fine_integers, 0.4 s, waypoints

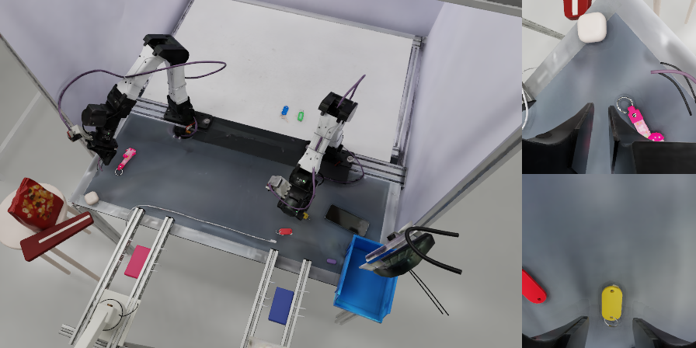R -276 -266 37, 2 8 -100, 98 -21 0, 43. L -333 477 122, -67 31 -68, 63 71 -30, 15. Camera -797 -288 1351, 42 14 -89, 30 -95 -1
-27627,-26609,3721,-23979,-19448,-1086,4343,-33322,47732,12204,-9574,-21099,-37,1478

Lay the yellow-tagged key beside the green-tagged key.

-27391,-25918,2833,-24042,-19397,-1036,4356,-33331,47738,12229,-9567,-21095,-40,1598
